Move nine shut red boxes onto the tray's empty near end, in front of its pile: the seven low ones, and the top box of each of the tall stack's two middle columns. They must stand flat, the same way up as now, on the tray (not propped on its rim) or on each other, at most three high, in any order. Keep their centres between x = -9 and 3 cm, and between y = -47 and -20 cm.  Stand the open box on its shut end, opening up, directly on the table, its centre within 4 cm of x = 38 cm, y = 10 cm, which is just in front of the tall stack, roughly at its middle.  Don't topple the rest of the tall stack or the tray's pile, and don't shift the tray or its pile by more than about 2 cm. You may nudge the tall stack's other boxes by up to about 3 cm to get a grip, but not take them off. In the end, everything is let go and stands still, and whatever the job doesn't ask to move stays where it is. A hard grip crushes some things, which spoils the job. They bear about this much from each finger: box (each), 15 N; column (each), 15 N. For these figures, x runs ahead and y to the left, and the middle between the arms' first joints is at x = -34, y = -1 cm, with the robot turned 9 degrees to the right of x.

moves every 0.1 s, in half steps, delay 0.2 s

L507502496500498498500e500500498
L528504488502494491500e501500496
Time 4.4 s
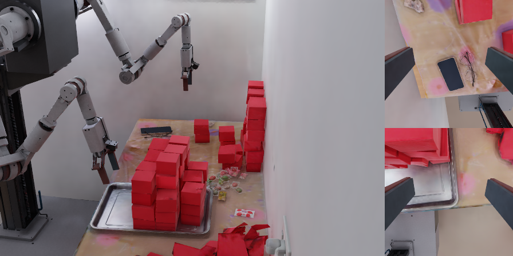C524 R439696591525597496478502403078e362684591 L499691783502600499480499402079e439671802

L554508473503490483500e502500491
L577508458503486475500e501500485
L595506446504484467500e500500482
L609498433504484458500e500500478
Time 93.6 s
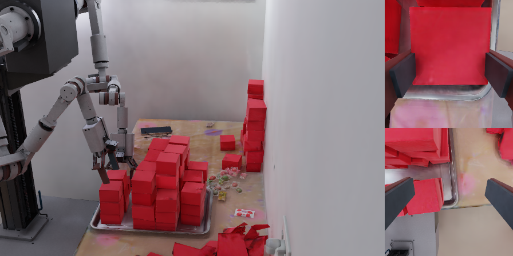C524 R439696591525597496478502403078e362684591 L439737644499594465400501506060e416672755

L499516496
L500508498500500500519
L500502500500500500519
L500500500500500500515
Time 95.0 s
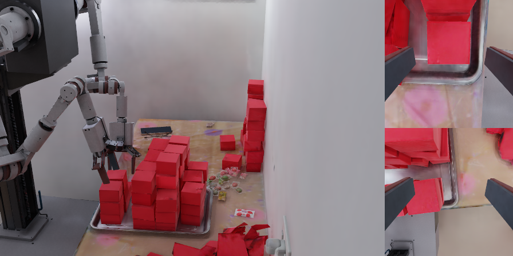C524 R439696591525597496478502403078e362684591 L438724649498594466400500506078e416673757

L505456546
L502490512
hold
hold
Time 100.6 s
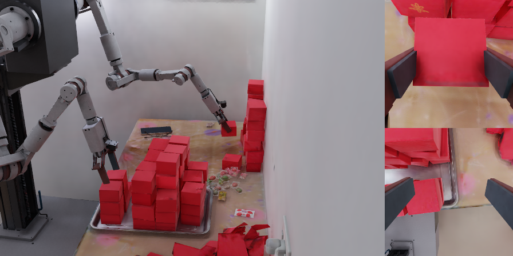C524 R439696591525597496478502403078e362684591 L545723744554584500502499400061e430677790

L449508429502530502500e480512502
L393518362503554504500e460522504
L332520313501574504500e442530507
L272516288496590503500e428534508
L228506289493596504500e420534510
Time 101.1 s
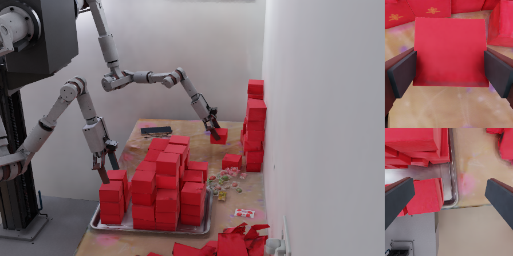C524 R439696591525597496478502403078e362684591 L529726724550585487473501404061e424679790

L330502383495554503500e452518505
L327488400491550504500e454516505
L268472381486568503500e440518506
L265468394484564503500e440518506
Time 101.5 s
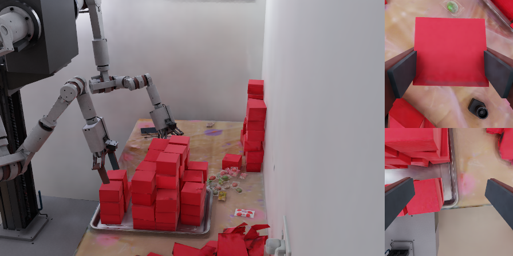C524 R439696591525597496478502403078e362684591 L480726687532585457423497437061e410686791

L356474443488538502500e462510505
L443488481494514501500e486504503
L489498498
hold
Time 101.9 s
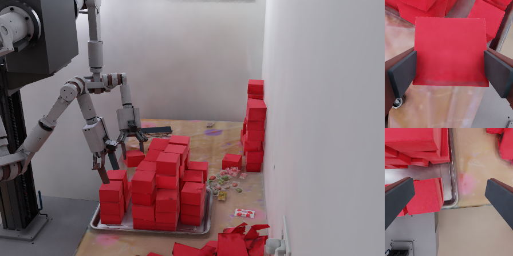C524 R439696591525597496478502403078e362684591 L446721672514581443407490464061e402688792

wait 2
L496500480502506500500e509496482
L484502438505524497500e529486441
L471498394509544492500e548472403
L463490377508552490500e555458385
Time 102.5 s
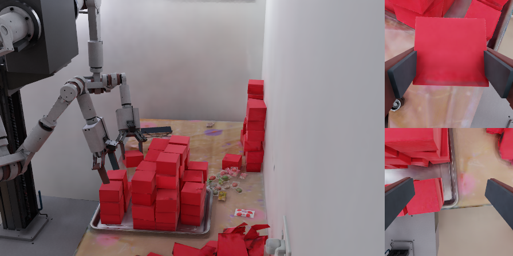C524 R439696591525597496478502403078e362684591 L445722669512581443405492469061e404687789

L466482389506548491500e548454393
L477482427505532493500e532464426
L492488469501512496500e514484469
L501498494
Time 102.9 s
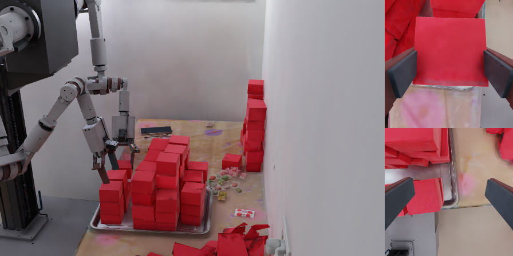C524 R439696591525597496478502403078e362684591 L438719645497584446400499504061e413680770

hold
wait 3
L499512496
L498522492
L499528494
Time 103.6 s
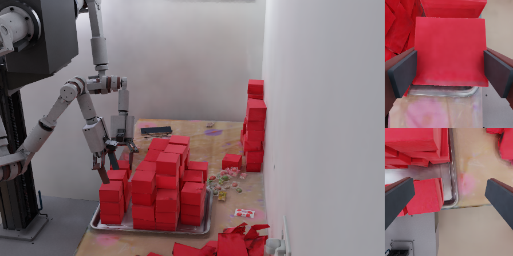C524 R439696591525597496478502403078e362684591 L438719644498584446400500505061e414678767

L499528494
L499522494e478504490
L499516496e477504488
L497514495
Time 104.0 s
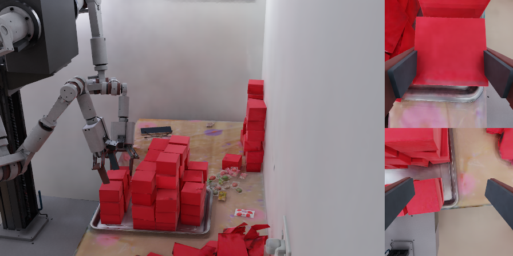C524 R439696591525597496478502403078e362684591 L438725643498584446400501506061e413679766

L500508498500500502518
L500502500500500500518
L502500500500500500514
hold
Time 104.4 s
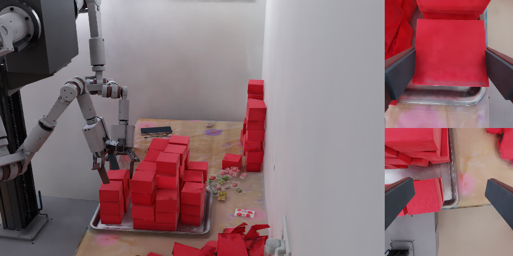C524 R439696591525597496478502403078e362684591 L438727642497584447400500505070e411679765

hold
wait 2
L500454508
L499408516
L506402540
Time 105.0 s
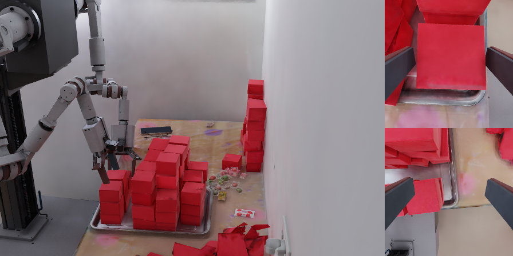C524 R439696591525597496478502403078e362684591 L437725644496585448400499506078e411679766

L505416568
L505424578
L507424578
L505456544
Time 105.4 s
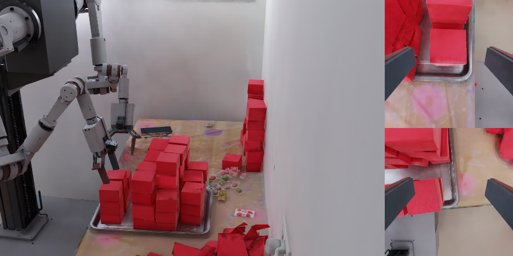C524 R439696591525597496478502403078e362684591 L437707653497585447400500506078e413679768

L502488510
hold
hold
hold
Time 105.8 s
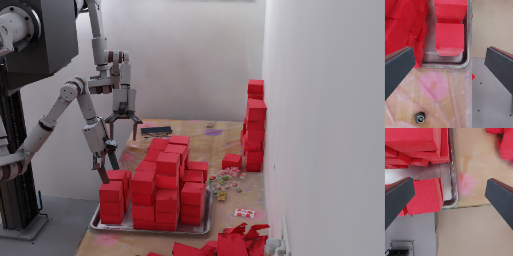C524 R439696591525597496478502403078e362684591 L439699661497584446400500506078e416680772

L555516507500482500500e506500511
L676552534498440500500e520504539
L761574572495412497500e528504558
L718560581497430495500e522502549
L594528544500472498500e511500522
L518506511
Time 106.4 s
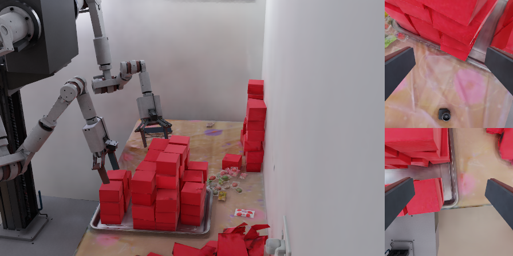C524 R439696591525597496478502403078e362684591 L475710670521583448407500463078e418681779

hold
hold
hold
L517504503502494500500e504498497
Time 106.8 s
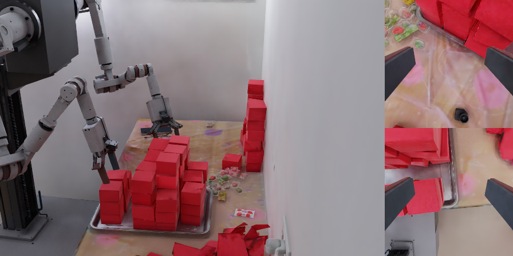C524 R439696591525597496478502403078e362684591 L482712674525583450410500456078e420681782

L564516512502478500500e515492491
L619528525500460498500e526484487
L662536543499446496500e535478481
L681538558499438496500e540472474
L679534568497438495500e543468471
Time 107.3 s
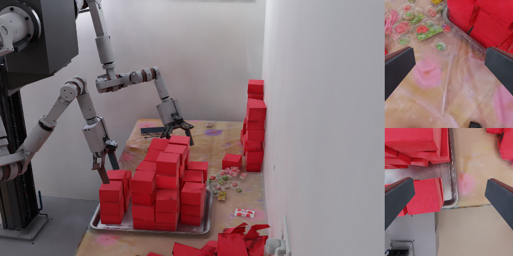C524 R439696591525597496478502403078e362684591 L500716677536583456422501437078e423678780

L661530572495444495500e540468474
L632528568495452495500e536470476
L594520553495464497500e529476482
L553512530498480498500e518484488
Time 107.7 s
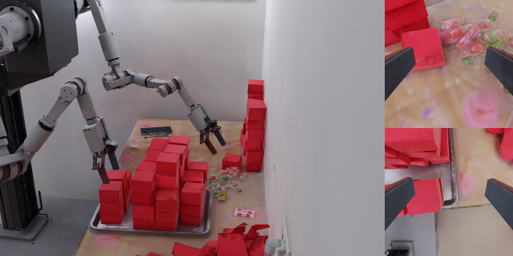C524 R439696591525597496478502403078e362684591 L539724693556579476461500408078e432672774

L520502510500492498500e507494495
L504500501
hold
hold
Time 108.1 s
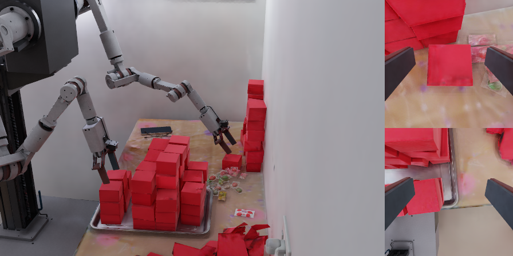C524 R439696591525597496478502403078e362684591 L546726697558579481469499405078e434670773

hold
L500512500
L500524500
L498530500e514498520
L498530500e519496523
L501528506
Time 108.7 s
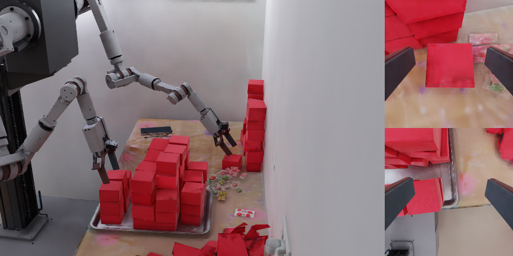C524 R439696591525597496478502403078e362684591 L546729696559579480469499405078e435670773

L498528502
L498528500
L498522500e515494513
L498522500500500500495e520492516
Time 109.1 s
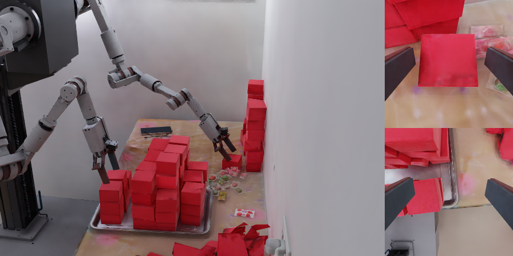C524 R439696591525597496478502403078e362684591 L546734696559578480469499405078e437669775

L502526502502502500495
L502526502500500500495
L500512500500500500495
L498502500500500500495
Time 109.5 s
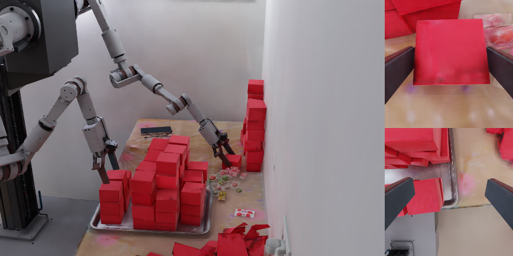C524 R439696591525597496478502403078e362684591 L545740697558579480469499405074e439668777

L500500500500500500495
L500500500500500500495
L500500500500500500495
L500500500500500500495
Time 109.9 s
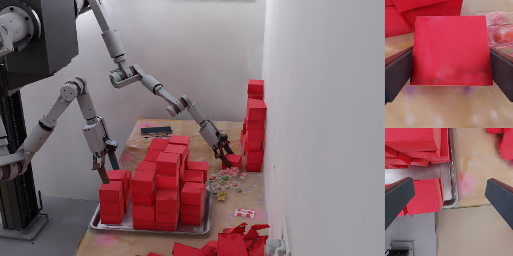C524 R439696591525597496478502403078e362684591 L546741697559579480469499405068e439668777

L500500500500500500495
L500500500500500500495
L500500500500500500495
L500500500500500500495
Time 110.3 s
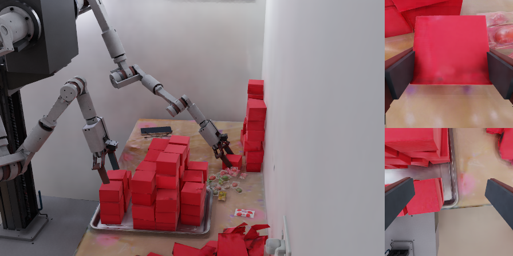C524 R439696591525597496478502403078e362684591 L546741697559579480469499405063e439668777

L500500500500500500495
L500500500500500500495
L500480500500500500507
L500460500
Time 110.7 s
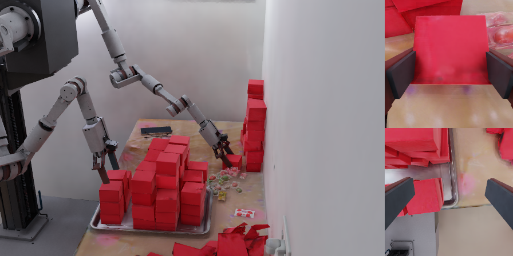C524 R439696591525597496478502403078e362684591 L546741697559579480469499405062e439668777

L502424500e523490522
L500396500e531484524
L504430497
L504482497
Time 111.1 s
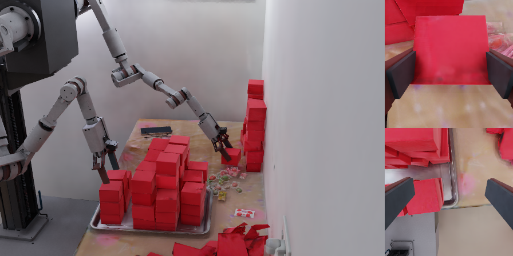C524 R439696591525597496478502403078e362684591 L545730697558579481469499405062e441668779

L502498502
hold
hold
hold
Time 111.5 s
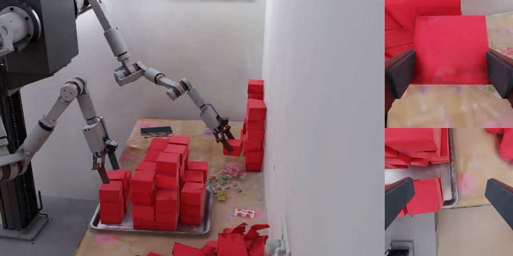C524 R439696591525597496478502403078e362684591 L546723696559578480469499405062e443666780

hold
L484502493500504502500e496504499
L444508474503514505500e481516498
L390512450506526511500e461530498
L340510436505538515500e441542500
L300500430503548516500e425550503
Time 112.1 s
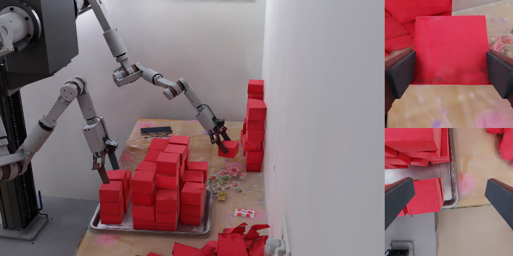C524 R439696591525597496478502403078e362684591 L538724694555581478462501407062e439669781

L275492433502556518500e413552503
L264476443499560516500e408548500
L271460458495558515500e407542502
L289452473493554514500e411534502
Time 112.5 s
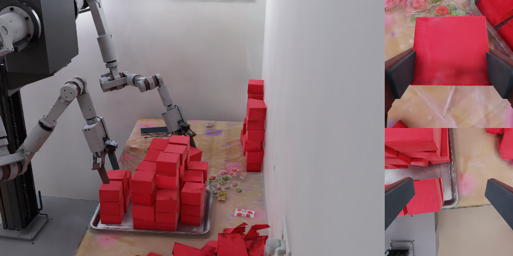C524 R439696591525597496478502403078e362684591 L495723680534587464430498428062e425678781

L324448486490548510500e423526503
L369456496489538508500e440518504
L423472501495520503500e464510501
L469488500498506500500e486504501
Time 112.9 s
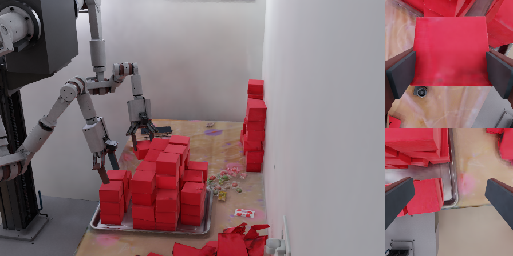C524 R439696591525597496478502403078e362684591 L454714675510587451409488461062e408685781

L494498499
hold
hold
hold
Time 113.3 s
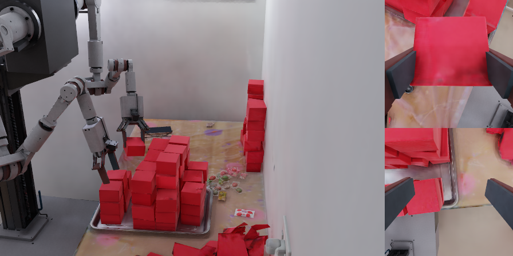C524 R439696591525597496478502403078e362684591 L447711675506586449407487467062e405685781

L489498457495516495500e513494485
L466490368484546483500e542478455
L445484315480566473500e560464431
L451488355486552478500e549466439
L480492439494520491500e523484473
L498498490
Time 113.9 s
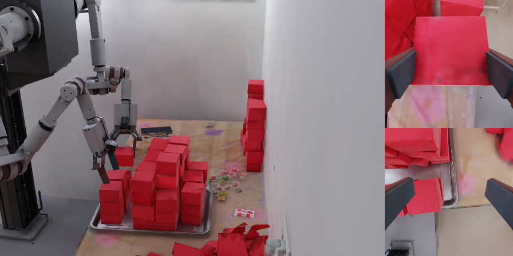C524 R439696591525597496478502403078e362684591 L439709649498579439400498500062e411682773

hold
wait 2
L501512496
L501522494
L501528494
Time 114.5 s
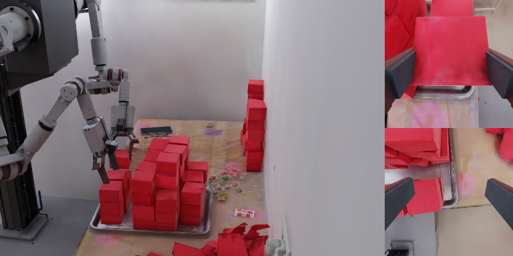C524 R439696591525597496478502403078e362684591 L438709644497578438400500505062e414680770

L501528494
L501522496e483504495
L499514496e480504494
L499512494
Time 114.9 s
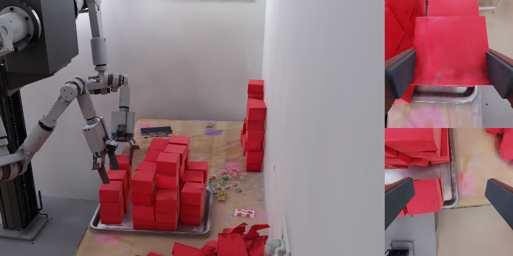C524 R439696591525597496478502403078e362684591 L438714643497579438400501506062e413680770

L499508496500500500517
L500502500500500500517
L500500500498500500513
hold
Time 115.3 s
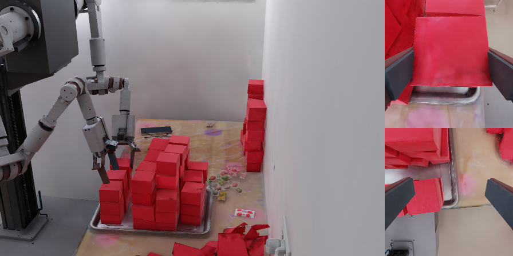C524 R439696591525597496478502403078e362684591 L439716642497579438400500505070e411681769

hold
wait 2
L500454508
L501408516
L504402542
